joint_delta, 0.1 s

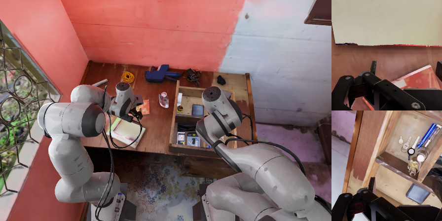R joints 18 -42 -3 -158 -27 117 13, 348 -296 287, 16 -34 -93, -24 90 -37, 88. L joints 6 17 -16 -138 10 154 8, 485 210 38, -1 0 -100, 42 91 -1, 88. Camera -134 -18 1224, 49 1 -87, 1 -100 0

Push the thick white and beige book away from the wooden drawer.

R592607535520383458608500
